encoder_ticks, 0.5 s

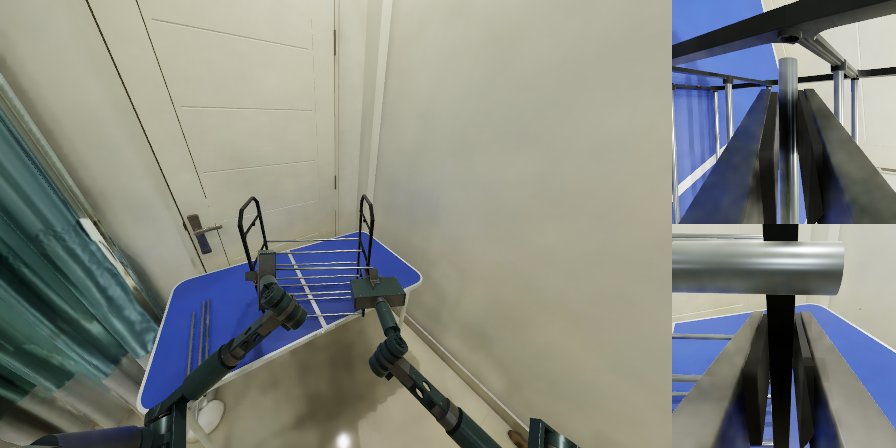R joints -78 88 42 -102 127 -53 -121, 623 -113 254, 99 8 -13, 9 -100 0, 9. L joints -109 -99 149 -109 55 110 -137, 589 249 287, 78 42 -46, 50 2 86, 7. Torso joints 56. Base. Camera 99 -1 730, 88 0 -47, 0 -100 0
1159,3051,2522,883,3487,1450,673,9,806,923,3748,811,2673,3297,489,7,56,0,0,2048

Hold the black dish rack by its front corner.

1159,3051,2522,883,3487,1450,674,4,810,940,3752,799,2674,3290,496,0,56,0,0,2048
